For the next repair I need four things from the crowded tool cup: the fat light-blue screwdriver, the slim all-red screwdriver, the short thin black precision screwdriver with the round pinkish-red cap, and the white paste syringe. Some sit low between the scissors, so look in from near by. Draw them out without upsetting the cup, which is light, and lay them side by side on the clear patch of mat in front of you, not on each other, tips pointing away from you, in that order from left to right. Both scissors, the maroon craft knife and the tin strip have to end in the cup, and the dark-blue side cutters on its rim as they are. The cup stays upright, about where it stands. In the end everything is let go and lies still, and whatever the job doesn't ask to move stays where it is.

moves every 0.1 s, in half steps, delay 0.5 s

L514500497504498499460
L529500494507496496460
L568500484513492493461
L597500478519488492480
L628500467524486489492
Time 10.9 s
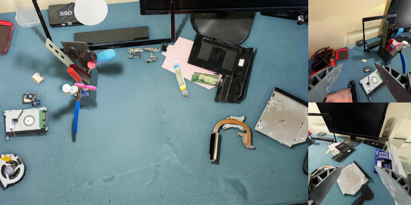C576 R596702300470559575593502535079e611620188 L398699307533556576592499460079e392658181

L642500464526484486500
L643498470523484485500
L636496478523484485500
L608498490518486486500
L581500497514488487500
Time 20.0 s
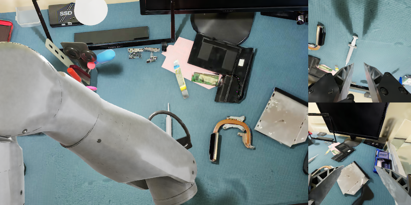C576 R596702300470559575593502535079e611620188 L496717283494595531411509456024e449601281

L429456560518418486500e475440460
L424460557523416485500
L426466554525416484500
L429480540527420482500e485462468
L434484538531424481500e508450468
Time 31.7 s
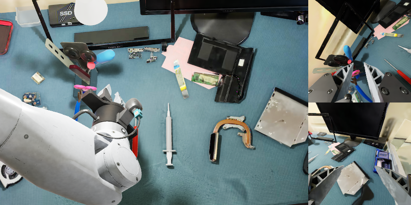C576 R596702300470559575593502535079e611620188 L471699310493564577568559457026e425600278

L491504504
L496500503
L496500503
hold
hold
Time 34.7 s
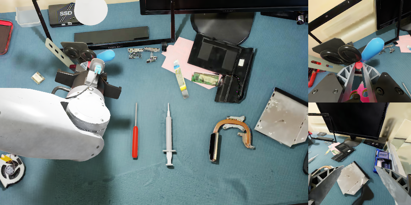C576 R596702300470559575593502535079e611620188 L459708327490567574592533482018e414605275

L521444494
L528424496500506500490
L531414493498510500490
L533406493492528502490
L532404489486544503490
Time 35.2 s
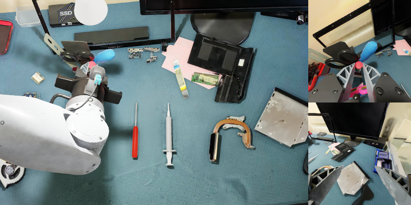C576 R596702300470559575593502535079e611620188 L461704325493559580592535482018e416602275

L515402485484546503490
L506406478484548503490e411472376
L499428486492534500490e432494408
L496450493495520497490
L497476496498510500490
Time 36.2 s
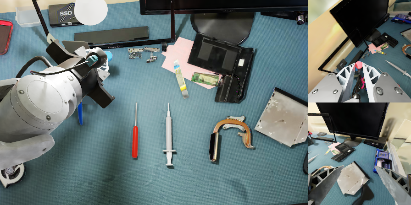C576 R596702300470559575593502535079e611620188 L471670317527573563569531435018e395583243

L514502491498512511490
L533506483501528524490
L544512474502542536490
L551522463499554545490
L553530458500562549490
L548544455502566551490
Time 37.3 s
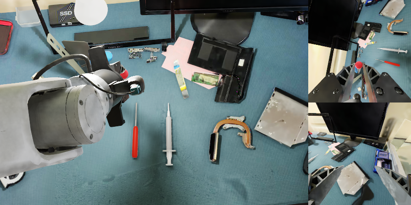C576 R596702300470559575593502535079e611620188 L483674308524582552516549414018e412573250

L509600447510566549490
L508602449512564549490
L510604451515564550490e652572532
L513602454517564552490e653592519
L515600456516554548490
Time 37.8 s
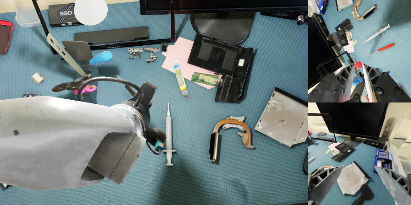C576 R596702300470559575593502535079e611620188 L491692297517587546446547431018e437572260

L517594464517548541490
L515582474512534530490e543618532
L510574478506516517490
L505558487502506508490
L500544492
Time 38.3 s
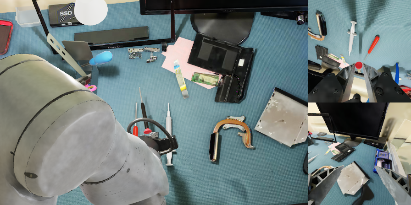C576 R596702300470559575593502535079e611620188 L494716287506585552404519480018e472586268

L499524496
L500512498
L500506498500500500515
L500504498500500500515
L500502498500500500513
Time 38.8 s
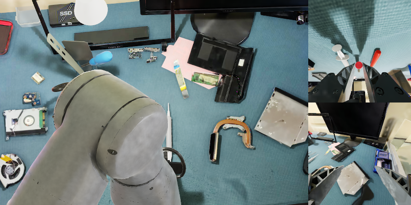C576 R596702300470559575593502535079e611620188 L496733283502581559400500502018e484609272

hold
hold
hold
L500492498
L500482498
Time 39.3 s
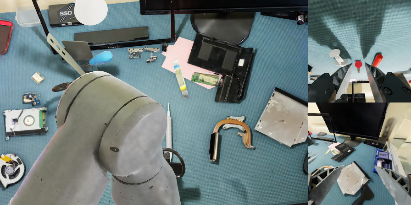C576 R596702300470559575593502535079e611620188 L496736282501581558400500502031e484612273

L496462503497494495508
L492446510492488489508
L480430533485472477509
L471424549481458467505e339418530
L462416571475446460500
L458412580471440457500
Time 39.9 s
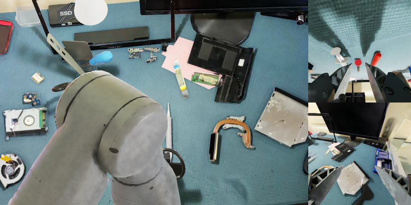C576 R596702300470559575593502535079e611620188 L496732282502582557400501501035e478607274

L452404594471436457500
L453402598471436459500
L450406602471436461500
L448410603470438463500
L445426599466438466500
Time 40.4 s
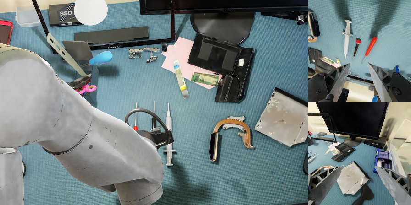C576 R596702300470559575593502535079e611620188 L490717291506591542408521468044e450592277

L446442593464438467500
L449470576465446471500
L454494561466452476500
L467508538476468485500
L478512523486480491500
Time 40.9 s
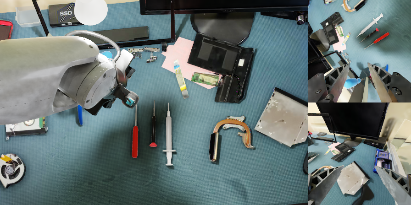C576 R596702300470559575593502535079e611620188 L477695313521596519450527418044e415586266

L491508508493492495500
L496504503
hold
hold
L502508500
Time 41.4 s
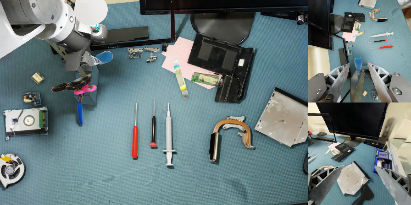C576 R596702300470559575593502535079e611620188 L467690328536593504491508401044e408593267

L504516499502502498500
L510530500
L514540499502502498500
L514540497
L512534499
L508520500
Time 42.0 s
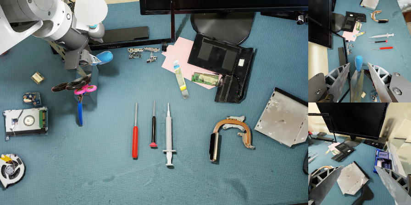C576 R596702300470559575593502535079e611620188 L467692328537593504493507400044e408595268

L506512501
L504506501502500500460
L502502502502500500460
L502500500500500500471
L500500500500500500476
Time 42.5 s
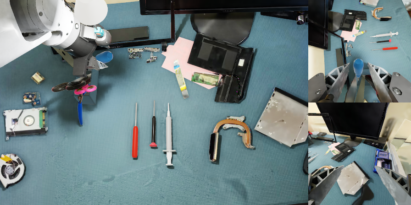C576 R596702300470559575593502535079e611620188 L469701328539592504493507401044e409599270

L500500500500500500476
L500500498500500500476
L504496499
L506492499
L512482498
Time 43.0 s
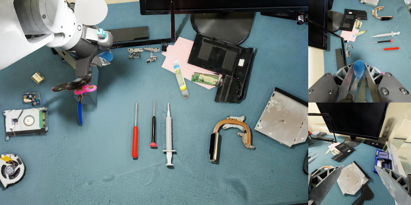C576 R596702300470559575593502535079e611620188 L470702329539592505493508401025e410600271

L518474496
L527460494
L531452493
L536442495
L536440495
L536440495
L534442495
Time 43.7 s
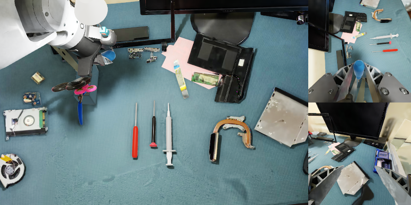C576 R596702300470559575593502535079e611620188 L472698328539592505493508401025e410598270

L526458497
L518472498
L507488496
L504494499
hold
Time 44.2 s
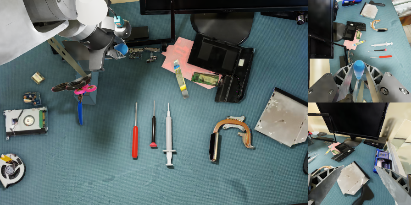C576 R596702300470559575593502535079e611620188 L480684327539592505493508401025e412592269

hold
L504504491505506503490
L508510482509514506490
L514530458519532514490
L516546441529546521490
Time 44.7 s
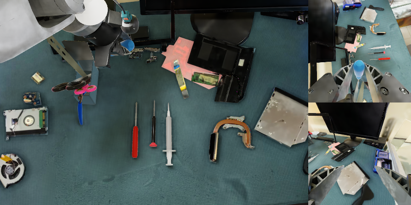C576 R596702300470559575593502535079e611620188 L483680326539592505493508401025e414589268

L509564418532558526490
L499576408537566531490
L486584403536568535490
L475588401534568538490
L467592401533568540490
L461594400531566542490
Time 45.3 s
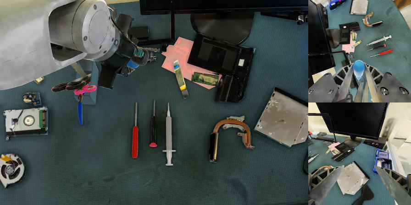C576 R596702300470559575593502535079e611620188 L486687318530595513466523409025e416587267

L461596400528562545490e630548554
L463596400524560546490e659584555
L475590417518548537490
L480586435512538530490
L492570463506522517490
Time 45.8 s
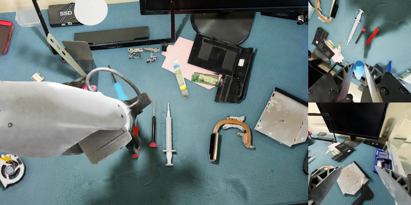C576 R596702300470559575593502535079e611620188 L481708297513593535414528457025e431585270

L496556480502510508490
L500534498
L500520500
L500510502500500500518
L498504502500500500518
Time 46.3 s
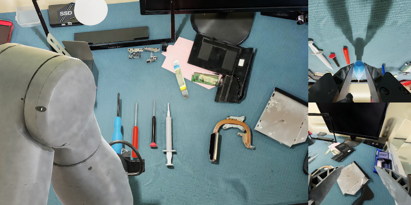C576 R596702300470559575593502535079e611620188 L474729279502586551400502499025e464603280

L498500500500500500515
L500500500
hold
hold
L500492498
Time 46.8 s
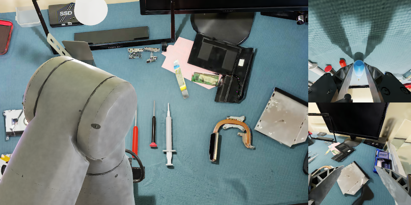C576 R596702300470559575593502535079e611620188 L474735278501586551400500502033e475610278

L500484498
L492468502498502498500
L485456505495504497500
L460458523490512492490
L436466534487520488490
L401470555496518493494
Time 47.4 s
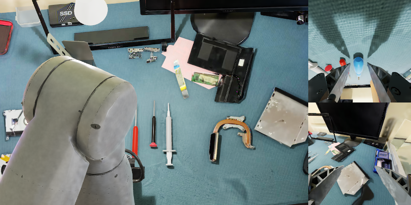C576 R596702300470559575593502535079e611620188 L474735278501586551400500503042e474608277

L389476564501518494500e428472507
L405476563513512501500e441490510
L423470563526502507500
L465478538522502506500
L485488524517500505500
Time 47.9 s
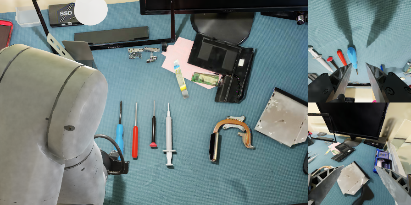C576 R596702300470559575593502535079e611620188 L466726281515589543402509515033e467595276

L496494511509500502500
hold
hold
hold
hold
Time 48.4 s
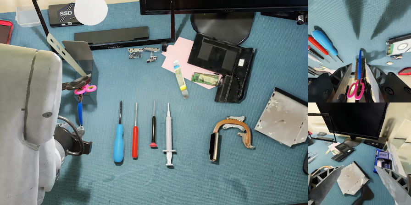C576 R596702300470559575593502535079e611620188 L450720295517583553403505524032e457593277

L501506504
L502512508
L505520515500498502500
L506528521
L508528521
L506526517
L504518511
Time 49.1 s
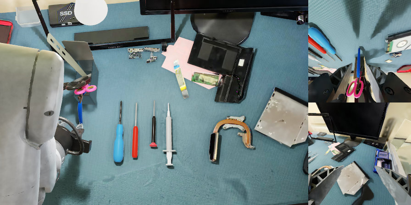C576 R596702300470559575593502535079e611620188 L449721296517582555403503524032e458595278

L504510507
L501504504500500500468e486504503
L498502502500500500468e486502503
L500502502502500500482
L501500504502500500492
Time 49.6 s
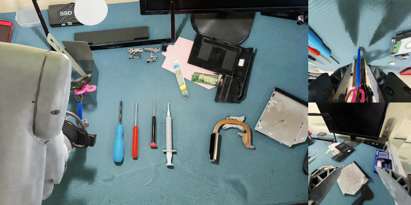C576 R596702300470559575593502535079e611620188 L451726300515582555403503523032e458599280

L500500502500500500492
L500500502500500500492
L500498500498500500492
L500494498494500499492
L499488496488502501492
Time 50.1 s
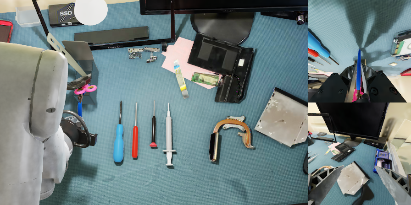C576 R596702300470559575593502535079e611620188 L451727300515582555403502524009e457600280

L499482494482502502492
L497480495480502504492
L497478496480502504492
L500478498480502504492e495452475
L500478500480502504492e489456476
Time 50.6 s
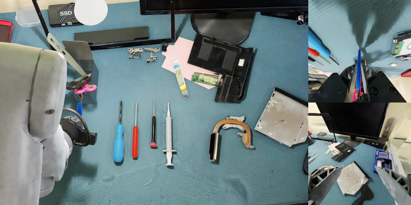C576 R596702300470559575593502535079e611620188 L451727300515584552403503523009e457598279

L500480502480500504492
L498482502480500504492
L500484502480502504492
L500484502482502504492
L500488502488502502492e484486491
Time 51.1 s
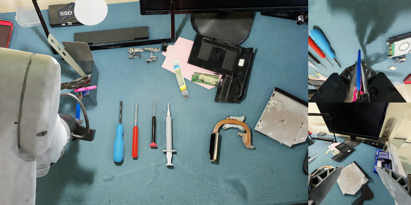C576 R596702300470559575593502535079e611620188 L450723297513593534403505524009e458587274

L501492504492502502492e479490496
L500496502
hold
hold
hold
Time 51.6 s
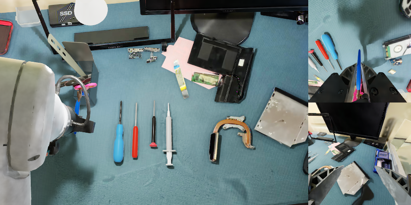C576 R596702300470559575593502535079e611620188 L450720296509598516403505524009e458581269

L498500500500500502514
hold
hold
L500500500500498500490
L500500500500500500489
L500500498500500500494
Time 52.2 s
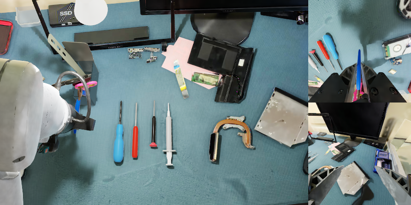C576 R596702300470559575593502535079e611620188 L450719297509599514403506524010e456580269

hold
hold
hold
L500500500500500500515
L500500500500500500515
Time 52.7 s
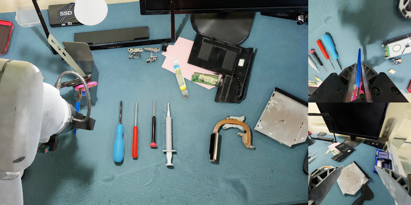C576 R596702300470559575593502535079e611620188 L450719297509599514403505524012e456580269

L500500500500500500508
hold
hold
hold
L500492498
L499484496
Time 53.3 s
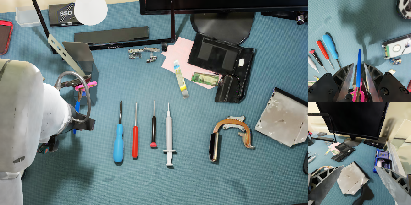C576 R596702300470559575593502535079e611620188 L450719297509599514403505524026e456580269

L493470487498500500510
L489458478498500500510
L472454465500500500522
L460458453500500500518e471458461
L461470459500498500517e470470472
L471480469502498498509
L485492485
